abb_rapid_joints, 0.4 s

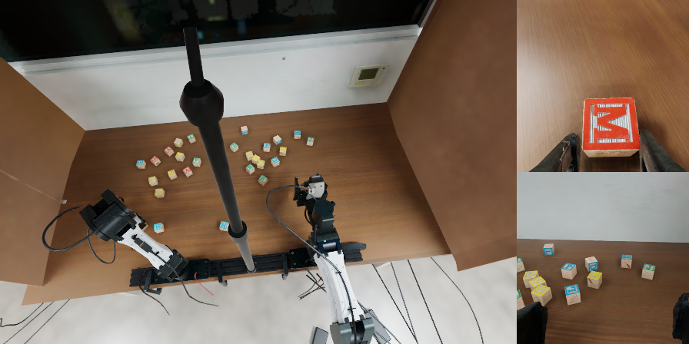R joints 4 2 1 -4 1 1, 244 -238 191, 99 5 -9, 5 -100 -1, 75. L joints 44 109 28 44 -22 -15, 234 562 21, 26 78 -57, 95 -32 -1, 33. Camera -182 -36 1009, 51 -3 -86, -10 -99 -3
T_ROB_R: MoveAbsJ [3.7,1.8,0.8,-3.8,1.2,0.8], vmax, fine, tool0;
T_ROB_R: g_MoveTo 74.8;
T_ROB_L: MoveAbsJ [44.5,109.4,28.0,43.9,-22.2,-15.4], vmax, fine, tool0;
T_ROB_L: g_MoveTo 32.8;

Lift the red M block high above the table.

T_ROB_R: g_MoveTo 53.7;
T_ROB_L: MoveAbsJ [44.5,109.4,27.9,43.9,-22.2,-15.4], vmax, fine, tool0;
T_ROB_L: g_MoveTo 0.0;
